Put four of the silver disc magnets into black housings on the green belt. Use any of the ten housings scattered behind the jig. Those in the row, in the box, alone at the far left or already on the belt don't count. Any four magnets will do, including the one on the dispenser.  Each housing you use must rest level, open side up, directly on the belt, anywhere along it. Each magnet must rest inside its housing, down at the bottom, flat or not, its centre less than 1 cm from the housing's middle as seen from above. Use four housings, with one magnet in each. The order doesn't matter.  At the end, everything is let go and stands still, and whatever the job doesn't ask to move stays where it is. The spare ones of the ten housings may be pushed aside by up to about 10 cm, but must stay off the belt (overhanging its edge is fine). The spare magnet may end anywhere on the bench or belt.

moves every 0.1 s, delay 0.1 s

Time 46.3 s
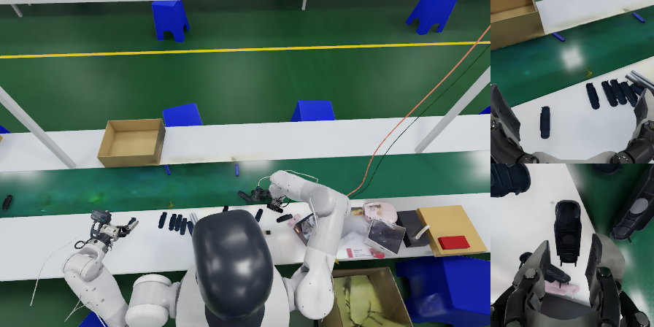C556 R540817390501600502539498592040e570701341 L369760360532528591594501467126e401779250

R501508500
R501505500
R501502500
hold
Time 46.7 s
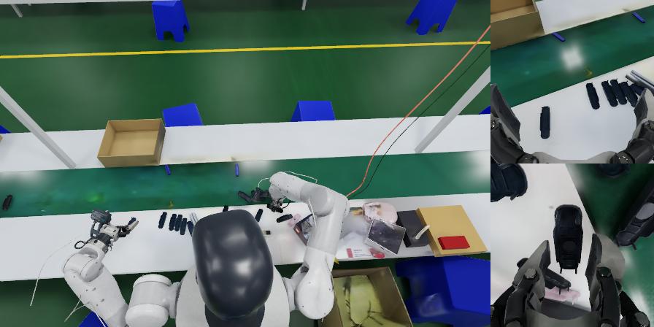C556 R540820390501600501539498592040e570703342 L369760360532528591594501467126e401779250

hold
R501500500501500499477
R501500500501500499477
R500500499500500500486
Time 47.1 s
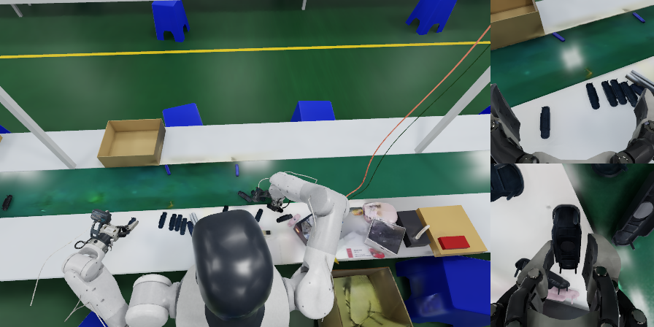C556 R541820390502600502539497592029e570702342 L369760360532528591594501467126e401779250

R500500499500500500491
R500491500500500500491
R500482500500500500491
R510474514500505500490
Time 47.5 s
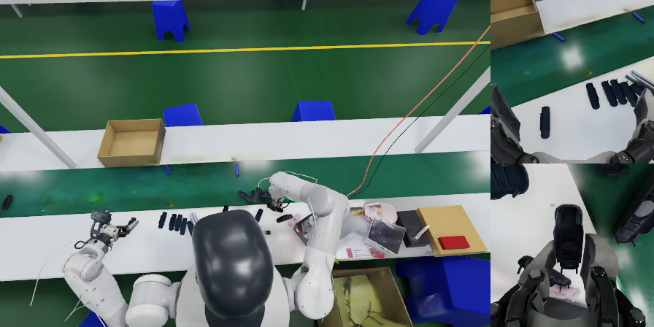C556 R541818390502600502539498592027e570702341 L369760360532528591594501467126e401779250

R519471527500510500490
R529481541502513500490
R533494544502513500490
R529510535501512499490
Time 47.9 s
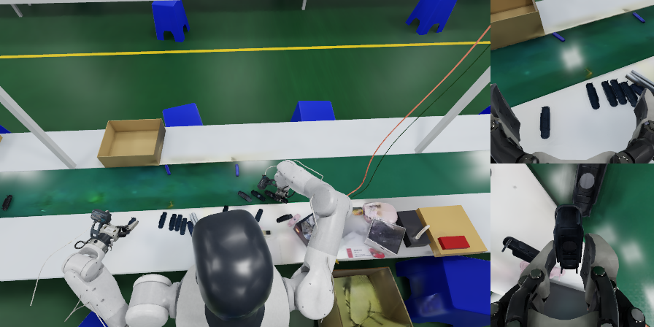C556 R549809401501600501551498586027e571702341 L369760360532528591594501467126e401779250

R523519528501510499490
R511524513500506499490
R505525505
R499519500
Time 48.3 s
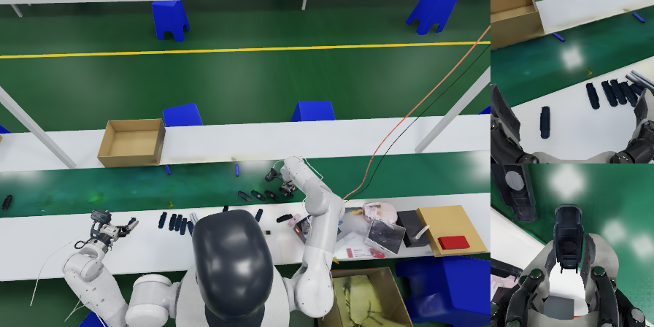C556 R556816410503600502560497580027e569711344 L369760360532528591594501467126e401779250

R500512500
R500505501
R501502501
hold
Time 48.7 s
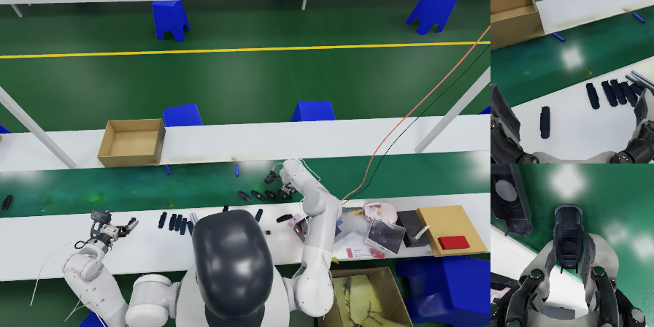C556 R556820410503600502561497579027e568715345 L369760360532528591594501467126e401779250

hold
hold
R500500500500500500514
R500499500500500500508
R500490500
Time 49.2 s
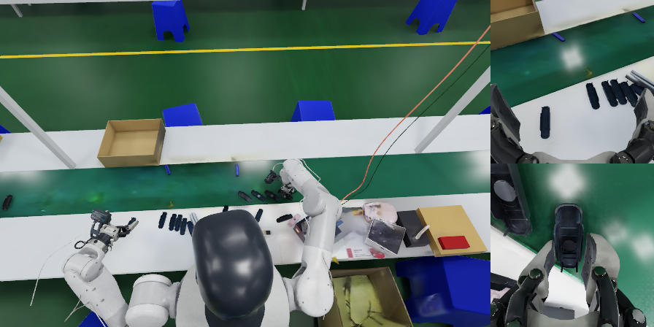C556 R556821410503600502561497579032e568714345 L369760360532528591594501467126e401779250

R500482500
R498465497
R497452493
R493455489
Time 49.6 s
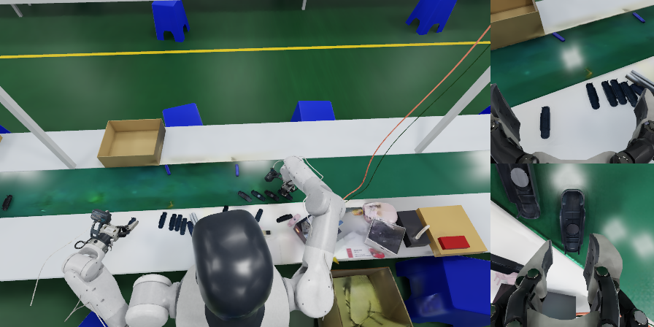C556 R556811409503600501561497580035e570708343 L369760360532528591594501467126e401779250

R491466483
R492480483
R495487488
R498494493
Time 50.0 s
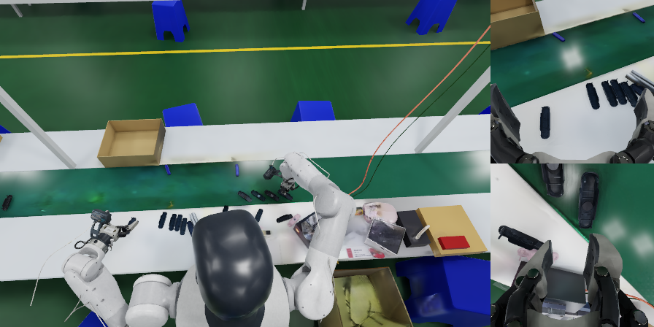C556 R553799404503600502560497580035e573698338 L369760360532528591594501467126e401779250

R499498497
hold
hold
hold
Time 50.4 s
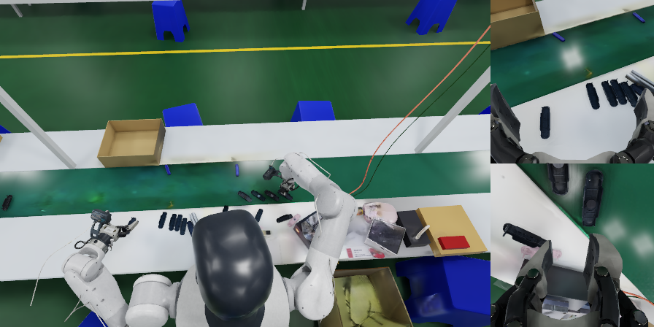C556 R553798403503600502560497580035e573696338 L369760360532528591594501467126e401779250

hold
hold
hold
hold
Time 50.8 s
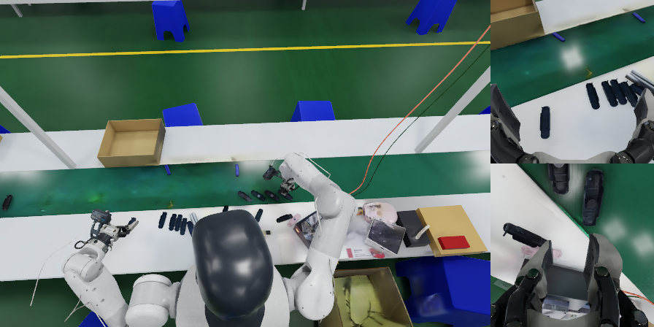C556 R553798402503600502560497580035e573696338 L369760360532528591594501467126e401779250

hold
hold
hold
hold
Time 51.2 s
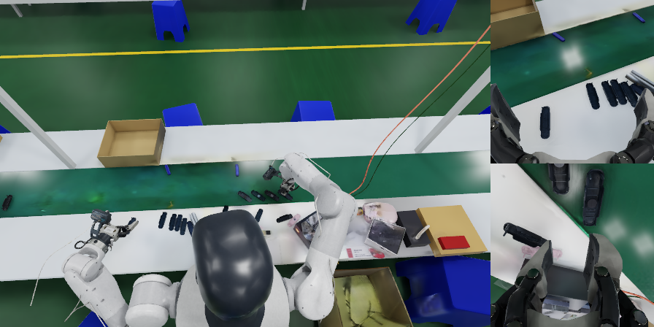C556 R553798402503600502560497580035e573696338 L369760360532528591594501467126e401779250

hold
hold
hold
hold
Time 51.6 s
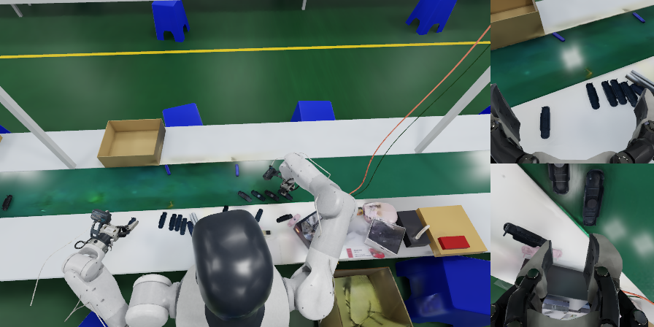C556 R553798402503600502560497580035e573696338 L369760360532528591594501467126e401779250

done
